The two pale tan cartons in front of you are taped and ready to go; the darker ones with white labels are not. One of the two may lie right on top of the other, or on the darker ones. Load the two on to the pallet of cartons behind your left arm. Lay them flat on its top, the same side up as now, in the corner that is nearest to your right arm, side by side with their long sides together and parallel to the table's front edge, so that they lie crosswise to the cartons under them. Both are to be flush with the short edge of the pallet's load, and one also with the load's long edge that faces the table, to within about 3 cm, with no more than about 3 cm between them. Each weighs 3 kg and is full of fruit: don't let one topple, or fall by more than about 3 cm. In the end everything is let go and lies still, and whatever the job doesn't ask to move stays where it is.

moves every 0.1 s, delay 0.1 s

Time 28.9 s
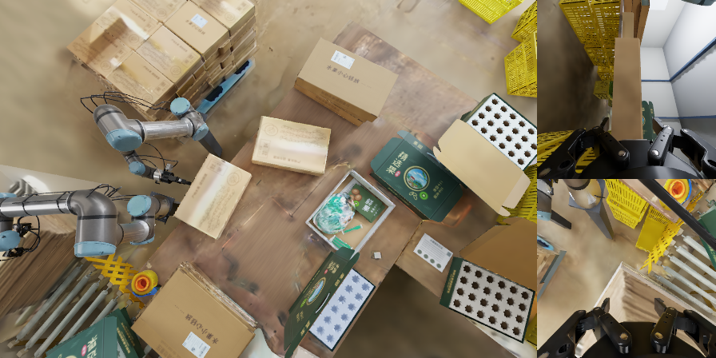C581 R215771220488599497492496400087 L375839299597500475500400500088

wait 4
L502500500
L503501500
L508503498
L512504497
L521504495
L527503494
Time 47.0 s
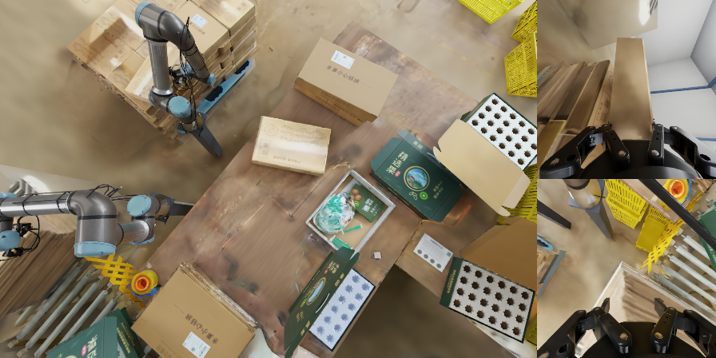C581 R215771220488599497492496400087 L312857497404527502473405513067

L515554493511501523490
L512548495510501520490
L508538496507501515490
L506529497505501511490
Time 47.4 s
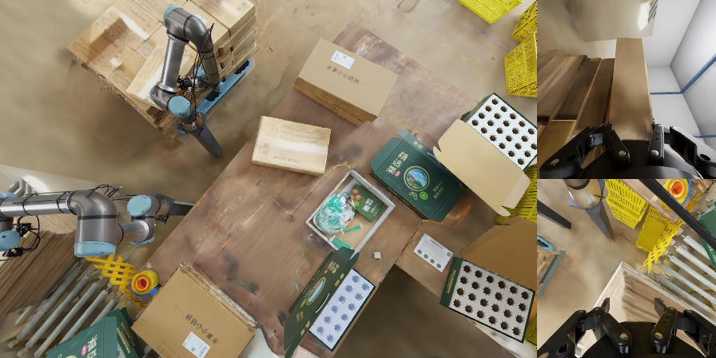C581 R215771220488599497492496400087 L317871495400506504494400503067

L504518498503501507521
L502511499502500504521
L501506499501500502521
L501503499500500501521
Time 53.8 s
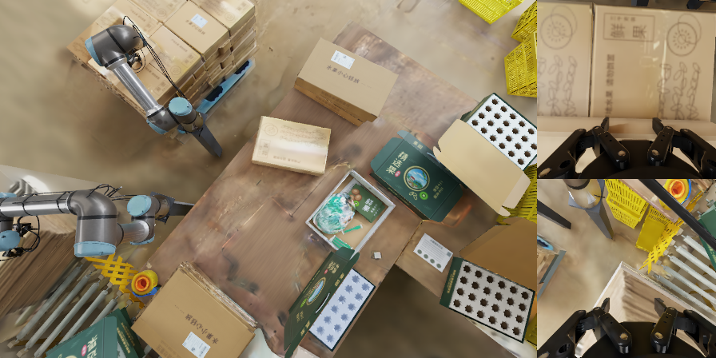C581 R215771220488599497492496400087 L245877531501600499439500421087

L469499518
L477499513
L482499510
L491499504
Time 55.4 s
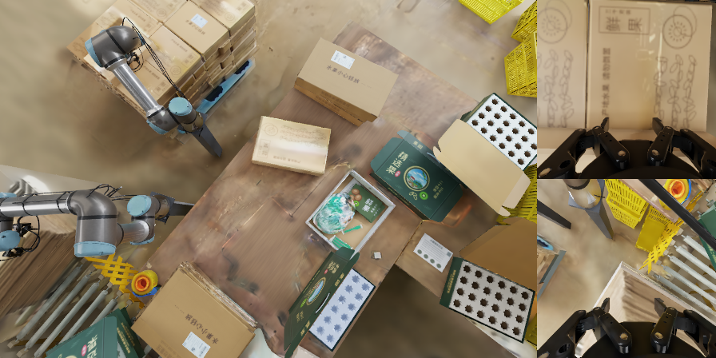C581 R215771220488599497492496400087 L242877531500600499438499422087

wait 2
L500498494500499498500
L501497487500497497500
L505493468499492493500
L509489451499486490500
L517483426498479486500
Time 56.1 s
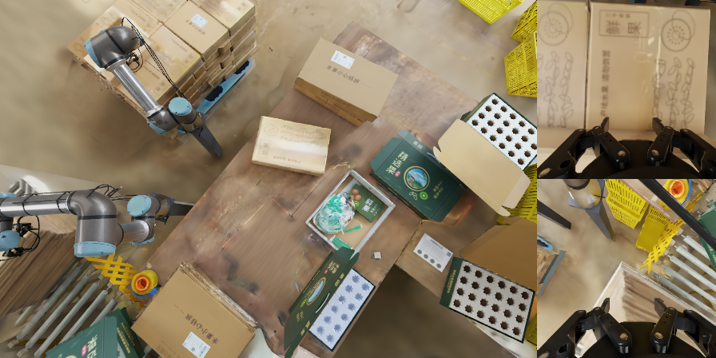C581 R215771220488599497492496400087 L242876528502600499440501420087

L523478407497473482500
L530474391496468479500
L536471381496465477500
L542470377495463476500
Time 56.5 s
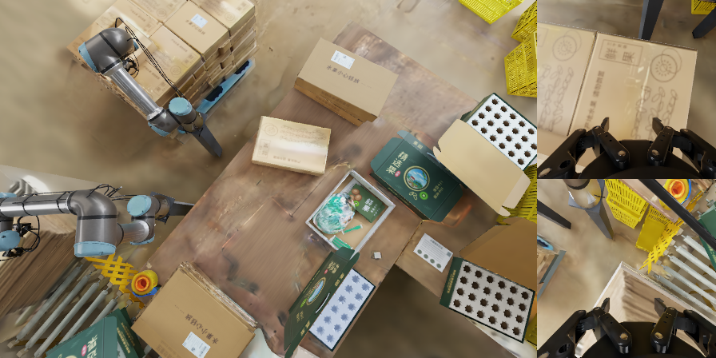C581 R215771220488599497492496400087 L247871508516599499457506410087

L546469375495461475500
L550469375495461475500
L553469376495460475500
L555469377496460475500
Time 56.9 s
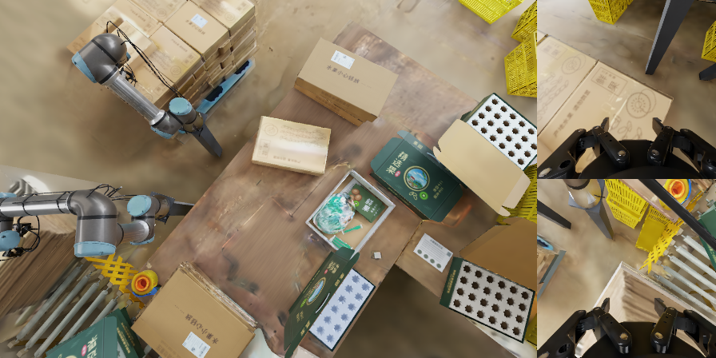C581 R215771220488599497492496400087 L257864478535594503489508401087

L557469378496460475500
L559469379497459476500
L561470380497458476500
L564470382498458477500
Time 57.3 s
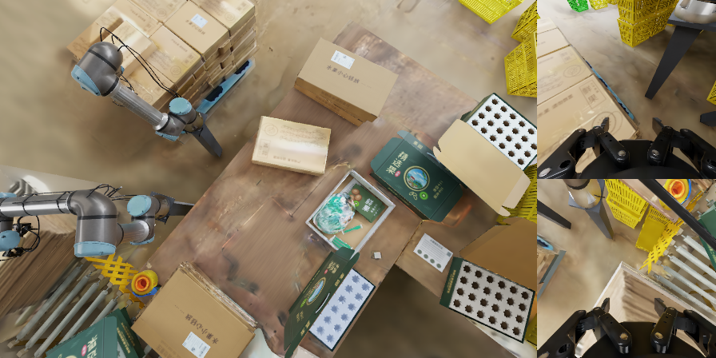C581 R215771220488599497492496400087 L270857448550585515523503403087

L566471383498457478500
L569472386498457479500
L572473388498456479500
L577475391498456480500
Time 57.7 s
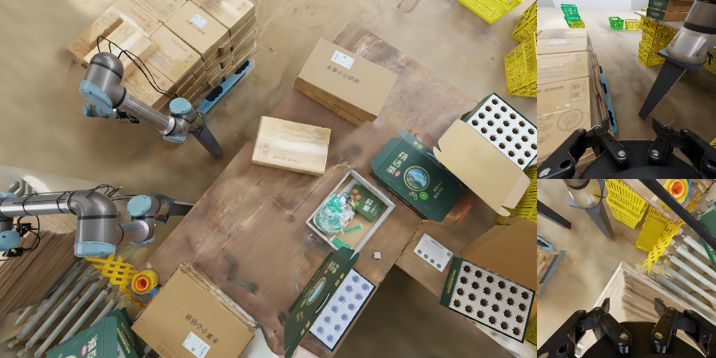C581 R215771220488599497492496400087 L285850420557576532555494417087

L581476394498455481500
L587477399498455481500
L592477403498455482500
L599478409498455483500
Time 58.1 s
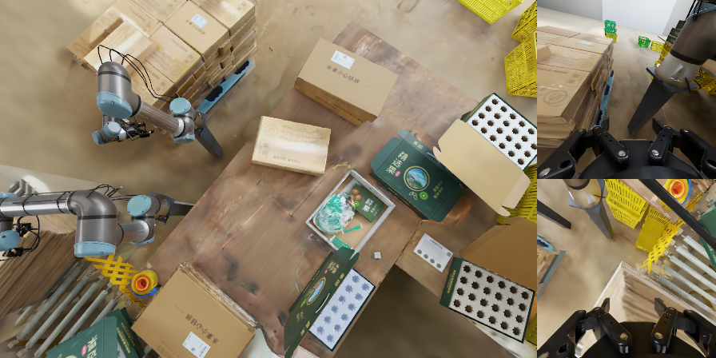C581 R215771220488599497492496400087 L303844393553568551580481443087

L603478415497455483500
L609479423497455484500
L614479429497455484500
L619480438497455485500
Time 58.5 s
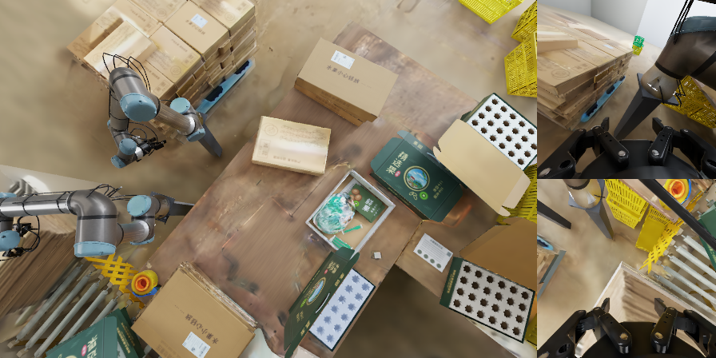C581 R215771220488599497492496400087 L327839372539563567592468476087

L623480445496455485500
L626480454496454485500
L628479461495454486500
L631479470495454486500
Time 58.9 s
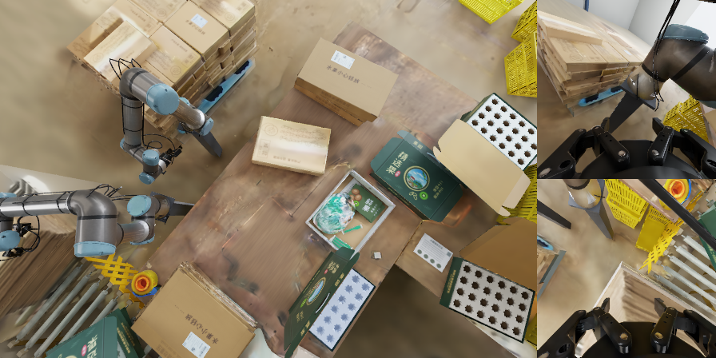C581 R215771220488599497492496400087 L355834357520561576589457512087

L633479478494455486500
L634478487494455486500
L635478494493455486500
L635478502493455486500
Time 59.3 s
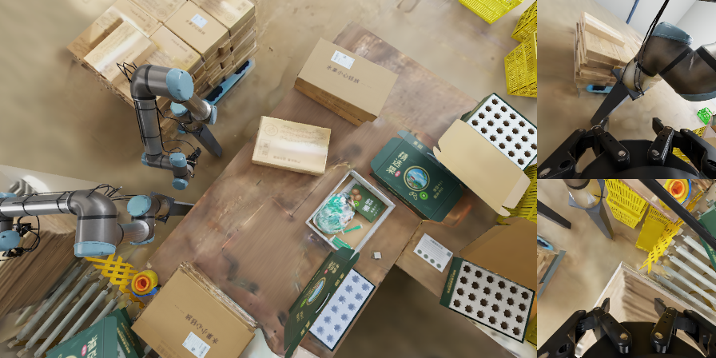C581 R215771220488599497492496400087 L387829350498564577573449545087

L635478508492455486500
L635478515492455486500
L635478520492455485500
L634478526491456485500
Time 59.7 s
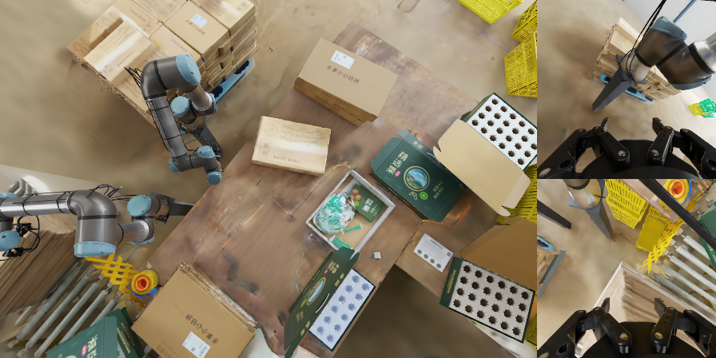C581 R215771220488599497492496400087 L419824350478571567545446571087

L634478530491456485500
L633479535491456485500
L632480538490457485500
L632482541490457485500
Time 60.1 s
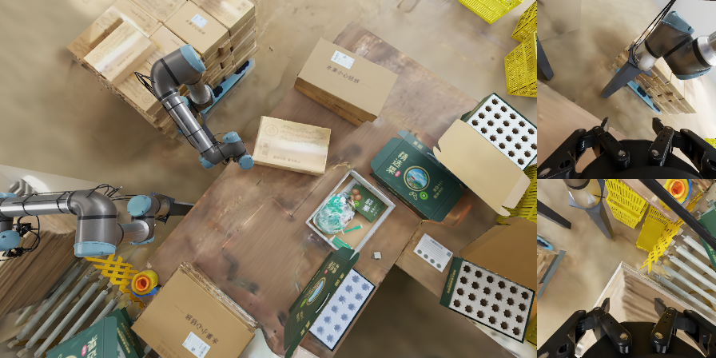C581 R215771220488599497492496400087 L455818357465580549504449586087

L632484543489457485500
L631487545489457484500
L631489546489458484500
L631494548489458484500
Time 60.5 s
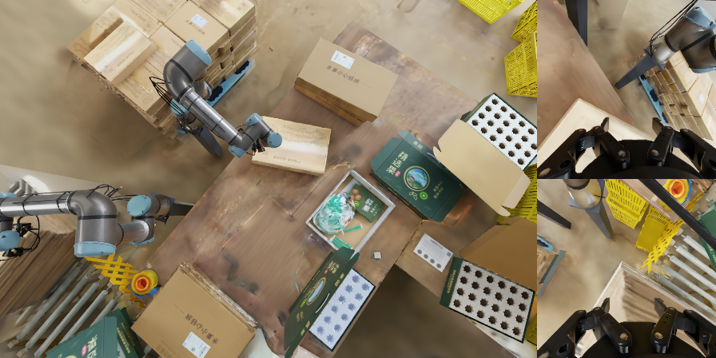C581 R215771220488599497492496400087 L482814366462587530472458586087

L631497549489459485500
L630502550489459485500
L630506551488459485500
L629512553488459486500
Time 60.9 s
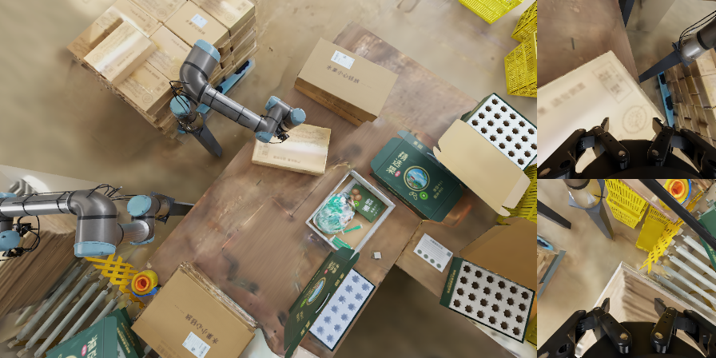C581 R215771220488599497492496400087 L513813377467594509439471574087

L628517555488459486500
L624523557488460487500
L620527559488461488500
L606528556489465489500
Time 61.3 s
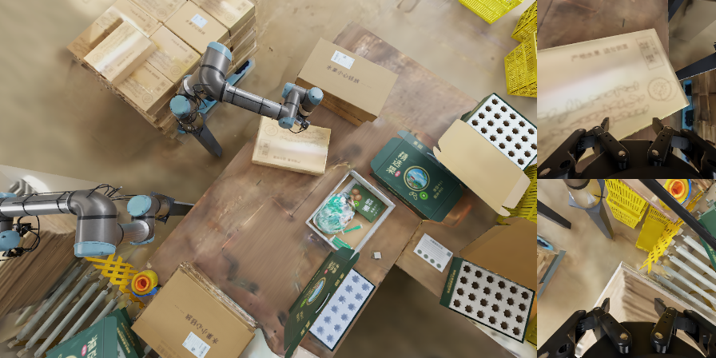C581 R215771220488599497492496400087 L544816389478597491415486551087

L593528553490469491500
L570523543492476493500
L552519534493482495500
L533513523495488497500
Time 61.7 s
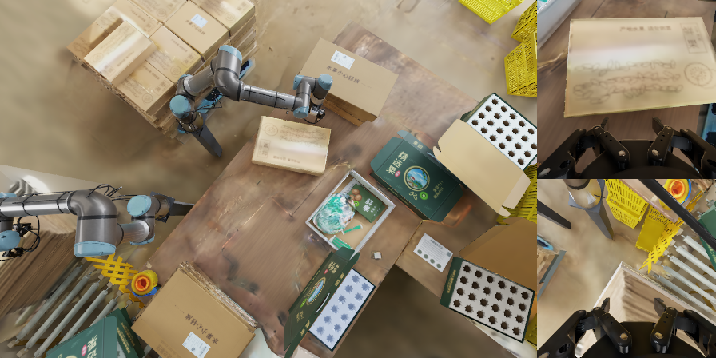C581 R215771220488599497492496400087 L567822401491597478404497527087

L519509514497493498500
L510506508498496499500
L505504504
L503503503
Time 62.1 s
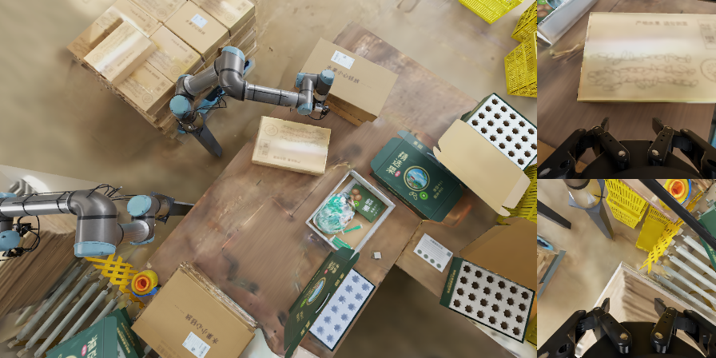C581 R215771220488599497492496400087 L573824405495597475402500520087

L501502502
L501502501
hold
hold
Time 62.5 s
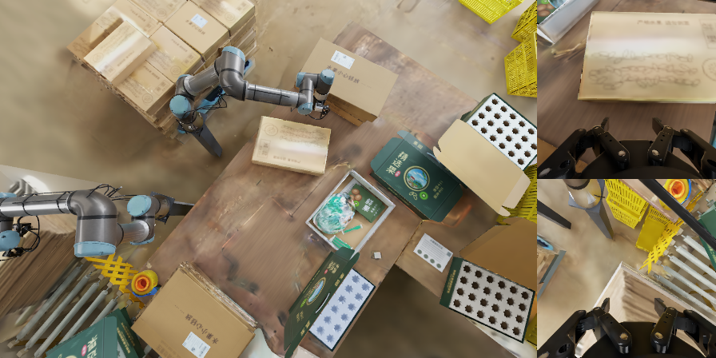C581 R215771220488599497492496400087 L574825406495596474402500519087

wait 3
L499504499
L499509499
L499521498
L498534497
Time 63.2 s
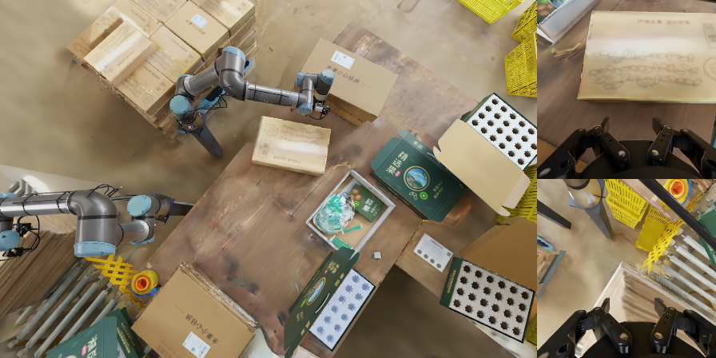C581 R215771220488599497492496400087 L574826406495596474402500519087

L498546494
L498555492
L496549484
L495541478
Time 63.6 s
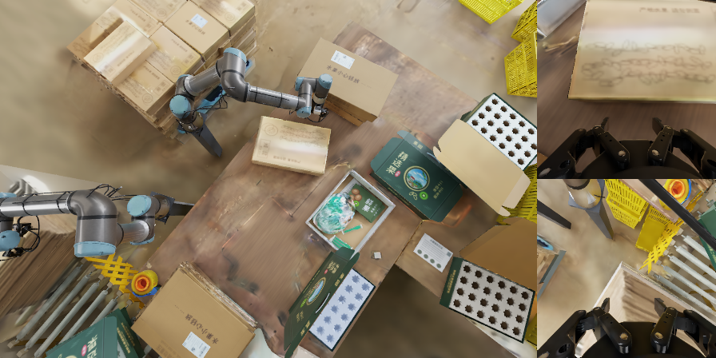C581 R215771220488599497492496400087 L573835405495596474402500519087

L494528474
L494517471
L496509470501502500500
L497503469501504500500
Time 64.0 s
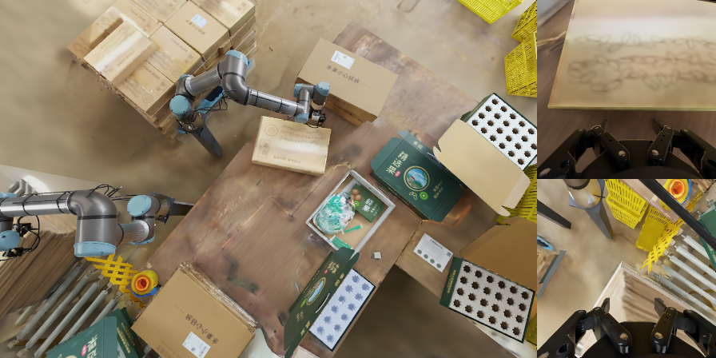C581 R215771220488599497492496400087 L572843399495596474402500519087

L500499466501506500500
L501497462500508500500
L502496450500511500500
L502498444499514501500
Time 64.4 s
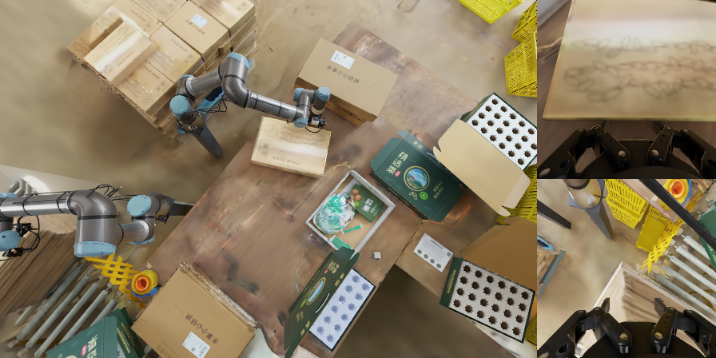C581 R215771220488599497492496400087 L572843392494597475403500523087

L501498436499516501500
L499499429499518501500
L496499424500519500500
L494499421500519500500
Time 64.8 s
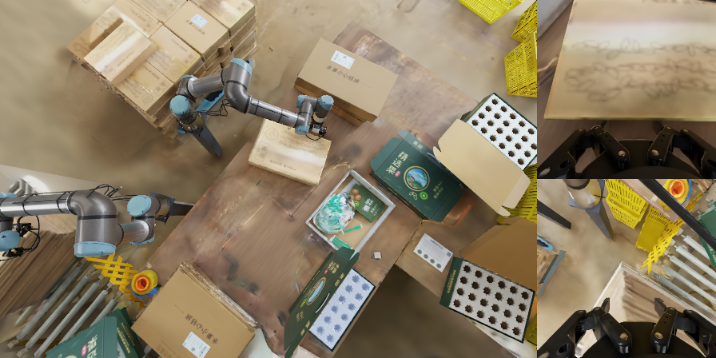C581 R215771220488599497492496400087 L573843379491597476406500535087

L490500420500520500500
L487500420500520500500
L484500421500520500500
L481500421500520500500
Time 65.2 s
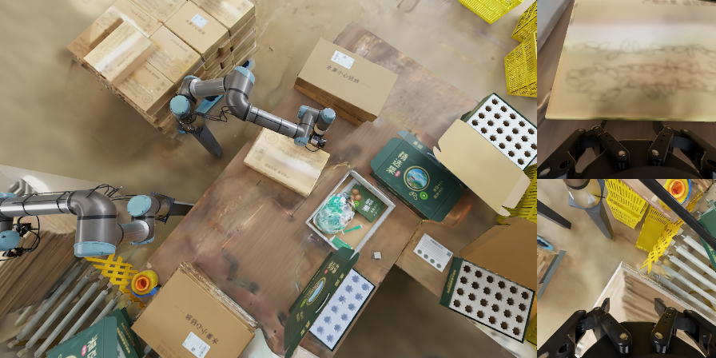C581 R215771220488599497492496400087 L572843361487597478413500549087

L478500422500520500500
L475500423500520501500
L471500424500520501500
L468500425500520501500
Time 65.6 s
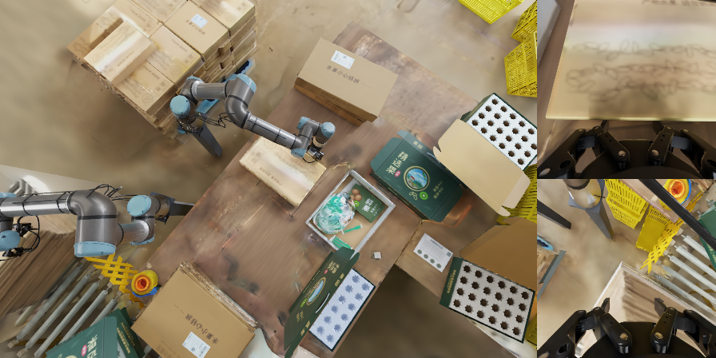C581 R215771220488599497492496400087 L567843343484597480422500562087

L465500427500521501500
L500500500500500500500
L500500500
L507501515500496500500
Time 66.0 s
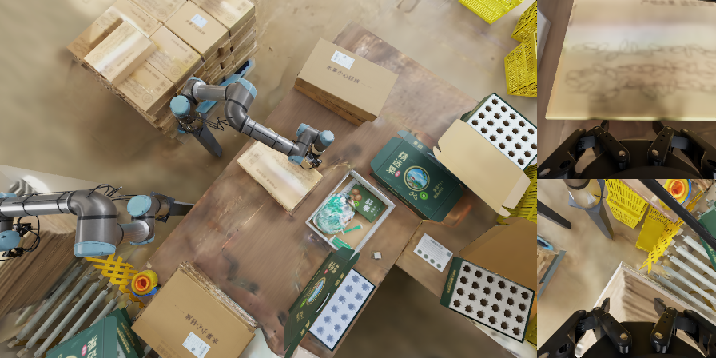C581 R215771220488599497492496400087 L564842334482597482428500569087

L511501523500496500500
L509501518
L506501512
L503500507
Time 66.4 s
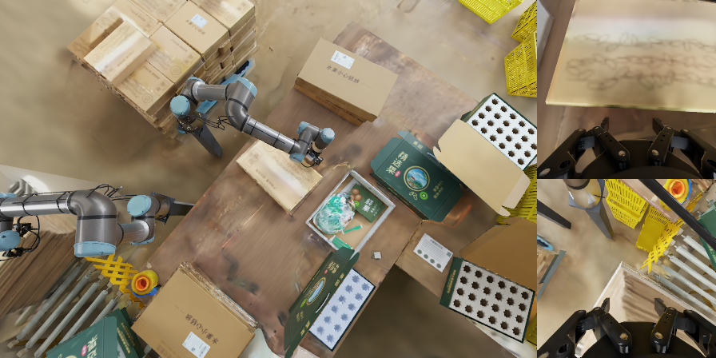C581 R215771220488599497492496400087 L566843338483597481426500567087

L501500504
L500500502
hold
hold
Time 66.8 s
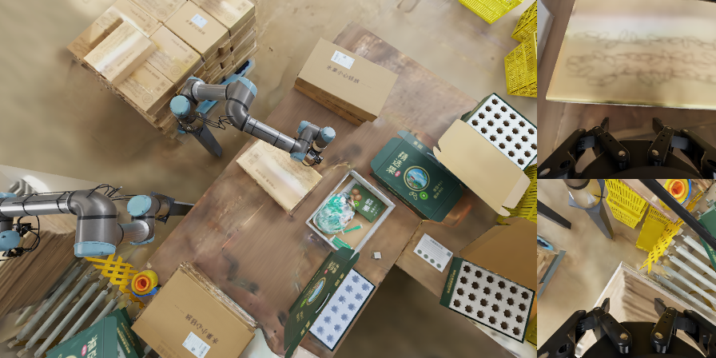C581 R215771220488599497492496400087 L566843339483597481425500567087

hold
L499501499
L499502499
L497503496
L495505494500502500500
L494503488500503500500
L492501483499505500500
L490498478499506500500
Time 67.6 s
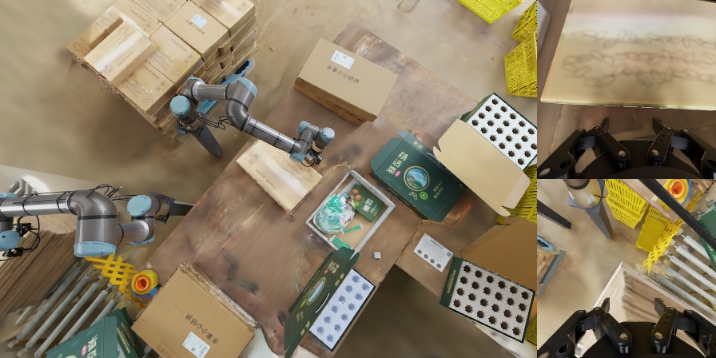C581 R215771220488599497492496400087 L566844339482597481426499567087

L489496474499507500500
L486496469500509500500
L483496465500510500500
L481496461500511500500
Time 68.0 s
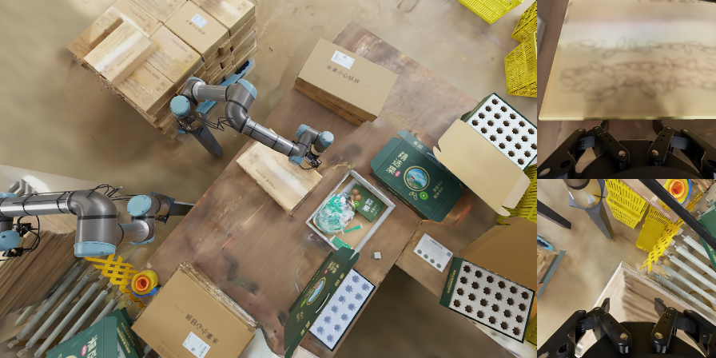C581 R215771220488599497492496400087 L563844333481597482431499572087

L477497456500512500500
L475497454500513500500
L473497453499513500500
L471497454499514500500
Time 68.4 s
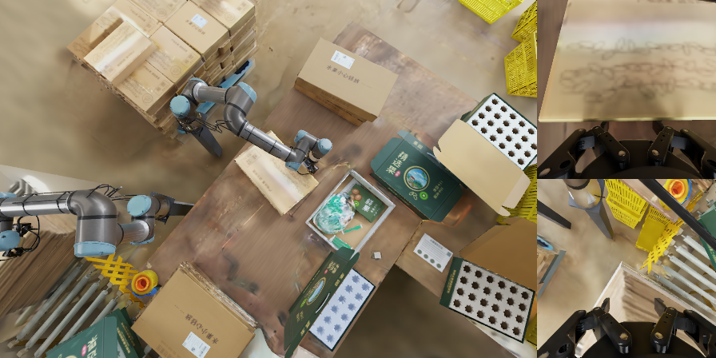C581 R215771220488599497492496400087 L558843323480597485438499578087

L469497454499514500500
L468498455500514500500
L467498456500514500500
L466498457500514500500
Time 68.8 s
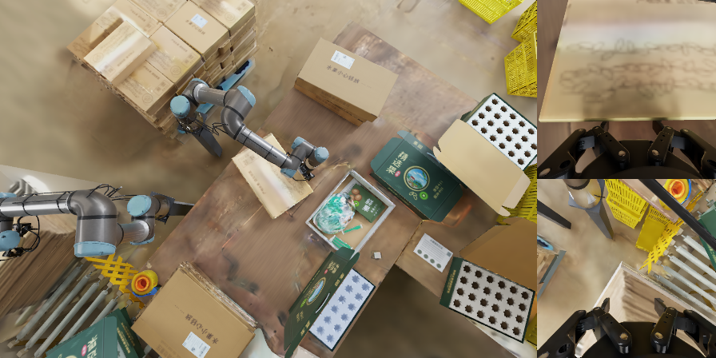C581 R215771220488599497492496400087 L552843314478597486446500584087

L465498458500514500500
L463498459500514500500
L462498460500513500500
L461498461500513500500
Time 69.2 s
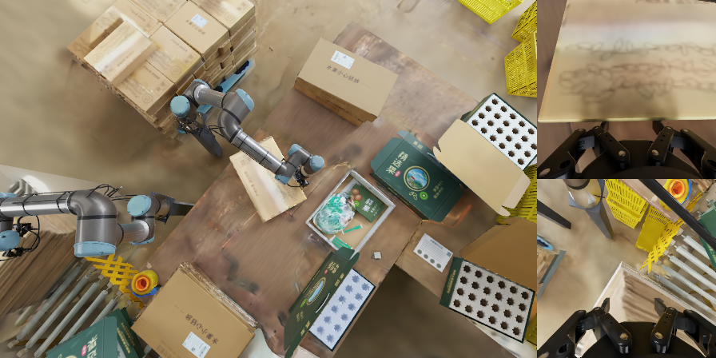C581 R215771220488599497492496400087 L545843305477597489456499590087

L461498462500513501500
L460498464499514501500
L459498465499514501500
L457498466499514501500
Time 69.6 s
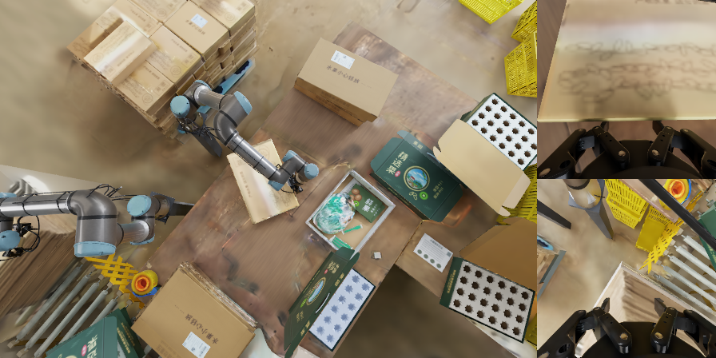C581 R215771220488599497492496400087 L536843297476597492466499594087

L456498467500514500500
L456498468500514500500
L455498469500514500500
L455498470500514500500
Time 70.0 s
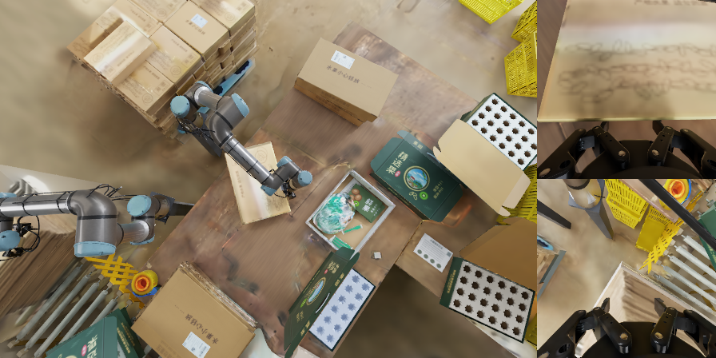C581 R215771220488599497492496400087 L526843289475597494477499597087

L454498472500513500500
L453498473500513500500
L452498475500513500500
L452498476499514500500
